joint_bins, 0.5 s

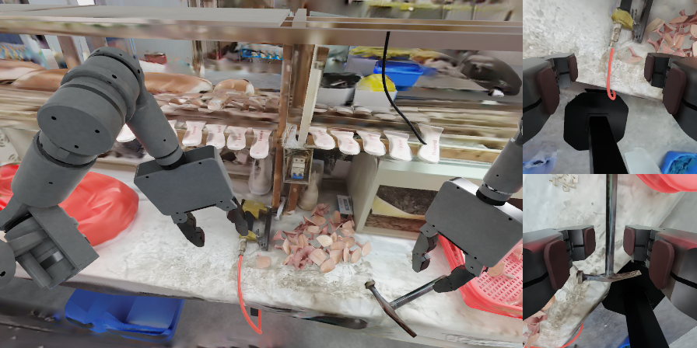R joints 159 -59 50 105 79 -131 -53, 422 -447 92, 0 0 -100, -92 -39 0, 49. L joints -151 -94 144 -112 -54 122 -97, 484 103 183, 21 -19 -96, 10 -97 21, 102. Torso joints 169. Base. Camera 56 3 701, 80 0 -60, 0 -100 1

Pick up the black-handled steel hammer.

118 125 131 129 116 127 124 135 128 128 128 128 128 128 128 168 128 128 128 128
